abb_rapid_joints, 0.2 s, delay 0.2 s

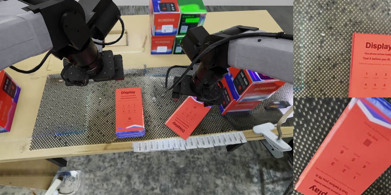R joints 24 109 82 -58 0 34, 339 -155 79, 8 4 -100, -18 -98 -6, 93. L joints -32 106 96 -65 -10 -38, 361 117 173, 32 0 -95, 10 -99 3, 93. Camera 52 5 555, 54 -3 -84, -3 -100 2
T_ROB_R: MoveAbsJ [24.4,108.9,82.1,-57.5,-0.3,34.3], vmax, fine, tool0;
T_ROB_R: g_MoveTo 93.3;
T_ROB_L: MoveAbsJ [-32.4,105.6,96.1,-64.5,-10.1,-37.8], vmax, fine, tool0;
T_ROB_L: g_MoveTo 93.0;

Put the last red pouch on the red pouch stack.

T_ROB_R: MoveAbsJ [26.7,106.3,80.1,-57.0,-1.0,-20.7], vmax, fine, tool0;
T_ROB_R: g_MoveTo 94.0;
T_ROB_L: MoveAbsJ [-19.0,91.5,82.3,-66.5,-5.5,-22.8], vmax, fine, tool0;
T_ROB_L: g_MoveTo 94.0;
